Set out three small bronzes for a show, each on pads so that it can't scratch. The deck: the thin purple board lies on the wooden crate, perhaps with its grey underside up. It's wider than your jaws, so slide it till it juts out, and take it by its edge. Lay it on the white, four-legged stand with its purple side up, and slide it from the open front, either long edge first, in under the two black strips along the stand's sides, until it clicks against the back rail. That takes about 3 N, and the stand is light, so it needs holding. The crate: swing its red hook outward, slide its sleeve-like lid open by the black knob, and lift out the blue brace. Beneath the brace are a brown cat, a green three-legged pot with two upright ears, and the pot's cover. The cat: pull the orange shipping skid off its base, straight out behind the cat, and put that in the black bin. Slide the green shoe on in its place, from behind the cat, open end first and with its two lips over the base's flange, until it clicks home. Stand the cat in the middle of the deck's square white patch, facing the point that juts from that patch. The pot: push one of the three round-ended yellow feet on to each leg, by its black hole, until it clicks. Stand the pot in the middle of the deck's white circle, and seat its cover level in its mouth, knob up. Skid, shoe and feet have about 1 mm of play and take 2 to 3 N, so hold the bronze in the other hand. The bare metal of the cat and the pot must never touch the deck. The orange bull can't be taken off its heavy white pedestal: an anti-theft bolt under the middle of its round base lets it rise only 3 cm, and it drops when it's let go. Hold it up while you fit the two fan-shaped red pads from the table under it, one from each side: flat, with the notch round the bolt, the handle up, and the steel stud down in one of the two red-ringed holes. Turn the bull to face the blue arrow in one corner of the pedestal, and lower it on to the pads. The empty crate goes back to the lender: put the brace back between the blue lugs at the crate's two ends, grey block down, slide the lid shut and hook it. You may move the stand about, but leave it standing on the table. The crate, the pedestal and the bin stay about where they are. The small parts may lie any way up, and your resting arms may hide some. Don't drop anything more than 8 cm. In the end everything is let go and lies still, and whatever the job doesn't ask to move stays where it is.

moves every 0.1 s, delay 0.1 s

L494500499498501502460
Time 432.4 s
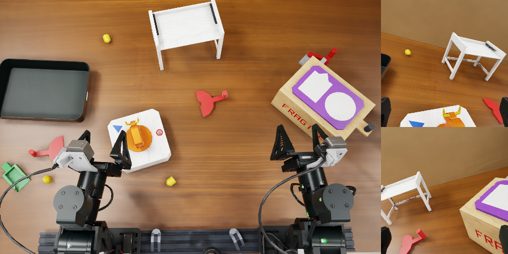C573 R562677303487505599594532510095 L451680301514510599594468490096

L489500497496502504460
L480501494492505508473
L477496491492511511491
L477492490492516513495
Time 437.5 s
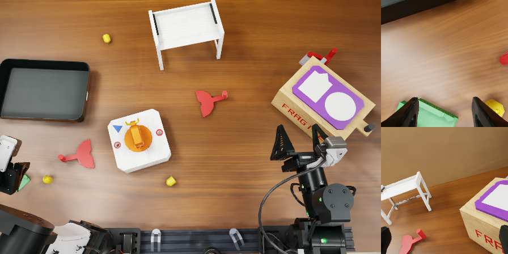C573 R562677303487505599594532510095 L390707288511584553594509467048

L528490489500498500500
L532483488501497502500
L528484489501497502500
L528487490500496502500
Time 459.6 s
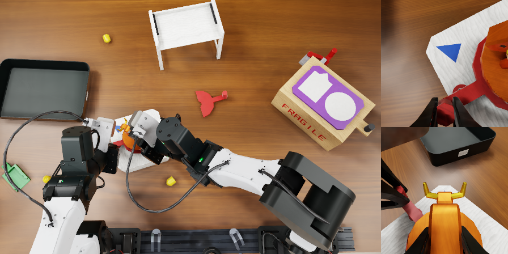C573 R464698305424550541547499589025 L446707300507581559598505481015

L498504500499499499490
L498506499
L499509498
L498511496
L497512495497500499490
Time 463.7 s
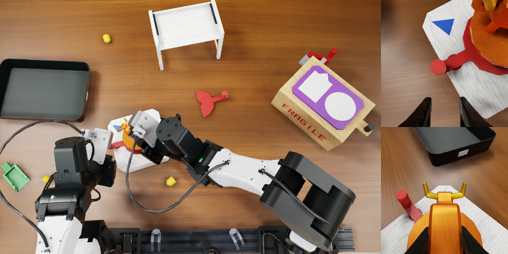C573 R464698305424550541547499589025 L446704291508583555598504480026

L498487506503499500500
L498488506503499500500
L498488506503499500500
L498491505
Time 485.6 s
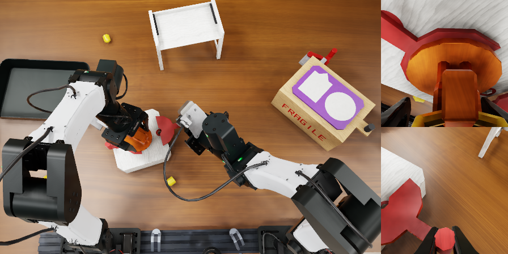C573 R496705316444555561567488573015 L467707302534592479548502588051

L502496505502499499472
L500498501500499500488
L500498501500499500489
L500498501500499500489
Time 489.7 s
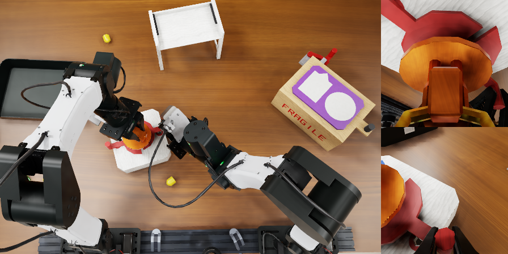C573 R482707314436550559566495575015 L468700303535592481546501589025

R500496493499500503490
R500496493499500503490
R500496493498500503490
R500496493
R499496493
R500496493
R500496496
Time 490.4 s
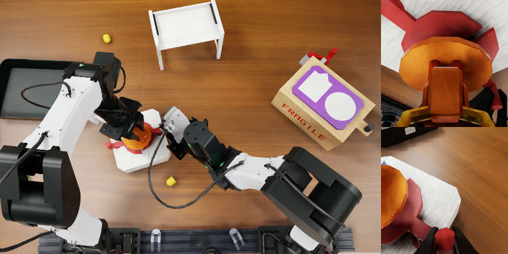C573 R482707313436550558566498575015 L468700303535592481546501589025

R501498499
hold
hold
hold
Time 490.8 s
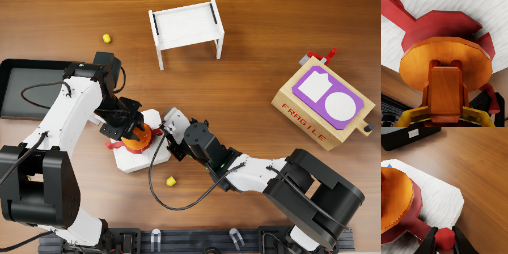C573 R482706312435549558566499575015 L468700303535592481546501589025

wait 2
R499495504503501497490
R497489508505502494490
R499495504503501495490
R499497502502500498490
R499498502
R499499502
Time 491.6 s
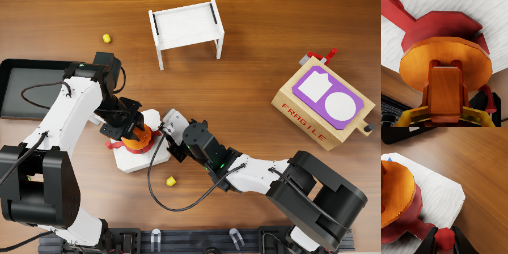C573 R482706311436552557565496576015 L468700303535592481546501589025

R499502502500501499490
R500505503
R500506503
R500507503
R501511502
R501513501
R502517500498501497490
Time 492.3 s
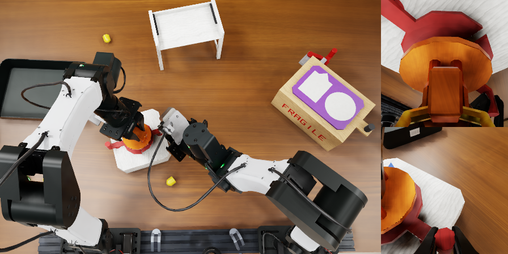C573 R482705312435549558565496576015 L468700303535592481546501589025

R504520499497501496490
R504520499497501495490
R504520499497501496490
R504520499497501496490
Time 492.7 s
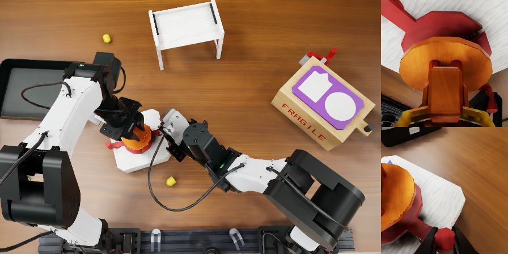C573 R482706312436550558565496576015 L468700303535592481546501589025

R505521498497501495490
R504516499497501496490
R504513499498501497490
R504512499498501497490
R504513499498501497490
R504513499498501496490
R504513499498501496490
R504513499498501497490
R504513499498501497490
R504513499498501497490
R504512499498501497490
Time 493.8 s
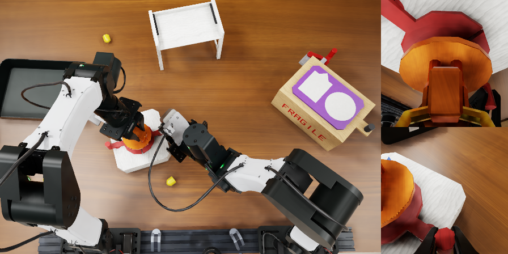C573 R482707311436551558565496576015 L468700303535592481546501589025

R504511499498501497490
R504511499498501497490
R504510499498501497490
R503509499498500497490
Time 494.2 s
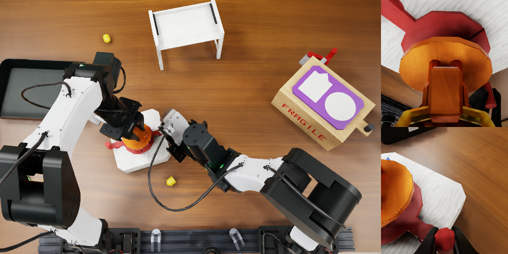C573 R482708312436550558566497575015 L468700303535592481546501589025

R504509499498500497490
R503508499498500497490
R503508499499500497514
R503507499499500497512
R503506499499500498508
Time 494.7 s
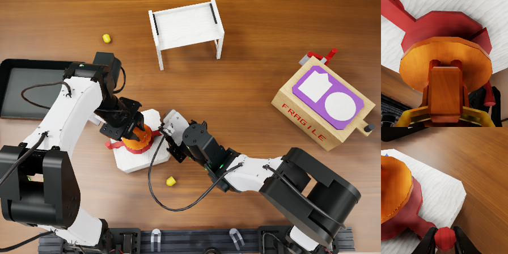C573 R483709312437552558566497575021 L468700303535592481546501589025

R501502499
R500502499
R500502499
R504499495
R508496492
R513491487
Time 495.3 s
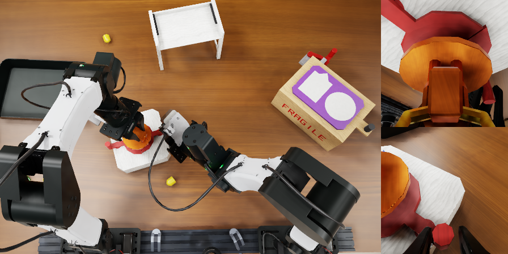C573 R483710311437553558566496575026 L468700303535592481546501589025

R516485485
R514478487
R506463493505500506500
R498460500507500508500
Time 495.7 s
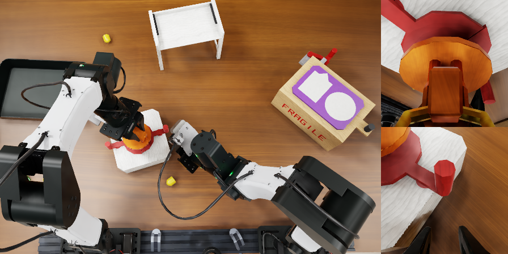C573 R491714304442561554565496576026 L468700303535592481546501589025

R495467503506501508500
R493474504505501507500
R493475504505501506500
R493475504505501506500
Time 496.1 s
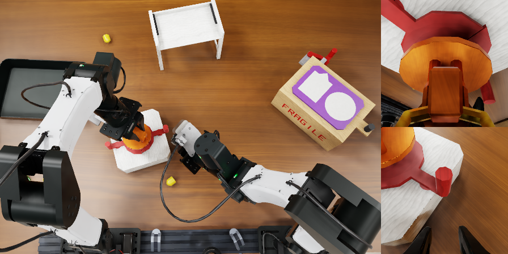C573 R492711304441560554565496576026 L468700303535592481546501589025

R493474505506501507500
R494477506505501506500
R495485505503501504500
R496491503502500503500
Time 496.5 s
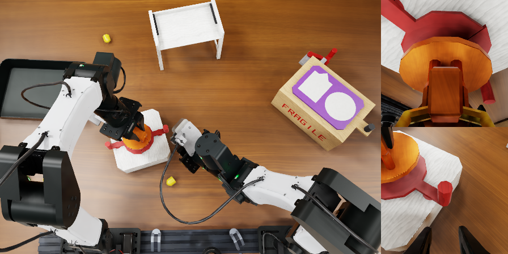C573 R491706304439556556565496576026 L468700303535592481546501589025

R497493503
R497494503
R498496502
R498497502
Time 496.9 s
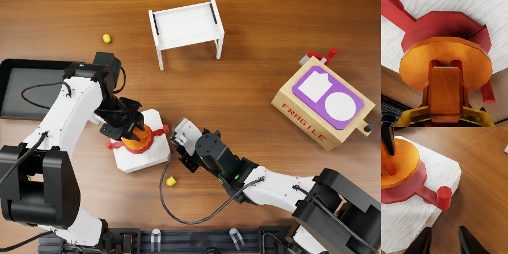C573 R491705304438555557566496575026 L468700303535592481546501589025

R498497501
R498497501
R499498501
R499498501
R499498501
R499498501
hold
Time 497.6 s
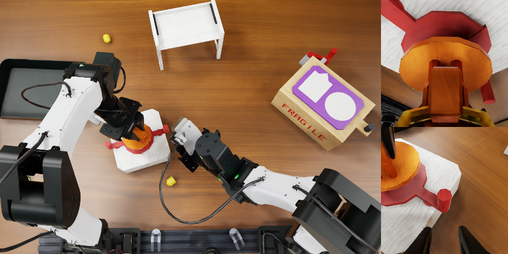C573 R490705305438554557566496575026 L468700303535592481546501589025

hold
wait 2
L500506497499501500490
L500513495499502500490
L500518495
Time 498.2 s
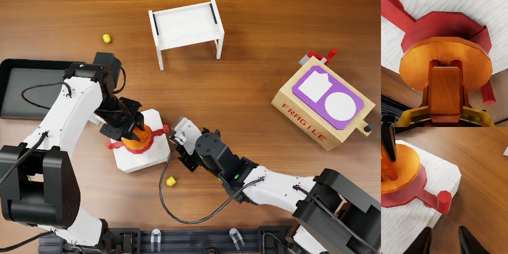C573 R490704305438554557566496575026 L468701303535592481546501589025

L499519494499503500490
L499516494498503500490
L499514494498504500490
L499513494498504500490
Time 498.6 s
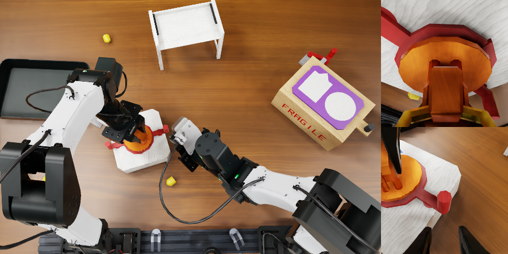C573 R490704305438554557566496575026 L468706303535592482545500589025

L499513494498504500490
L500507497499503500490
L500504500499502500490
L500504500
L500504500
L500504501
L500504501
L500504501
L500504501
L500504501
L500504501
L500504501499502500539
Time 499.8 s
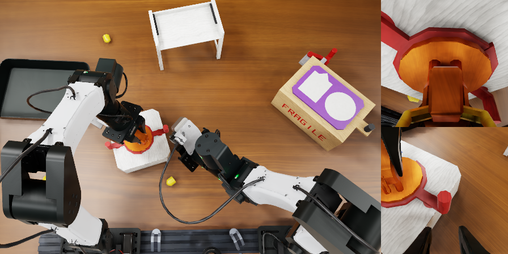C573 R490704305438554557566496575026 L468706303535592482545500589025

L500504501500502500539
L500502501500501500522
hold
hold
